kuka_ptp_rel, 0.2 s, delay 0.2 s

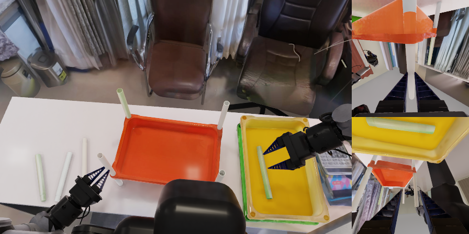R joints 80 -134 -70 -69 -160 87 -25, 344 -290 317, -15 63 -76, -97 -24 0, 51. L joints -1 84 -67 -96 -127 76 91, 291 304 235, 81 -59 3, 59 81 0, 20. Camera 7 2 1204, 48 5 -87, 8 -100 -1

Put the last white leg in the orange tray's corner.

R: GRIP(51.9)
L: PTP_REL {A1 0.32, A2 0.22, A3 0.04, A4 -1.05, A5 0.33, A6 -0.37, A7 1.08}
L: GRIP(0.0)
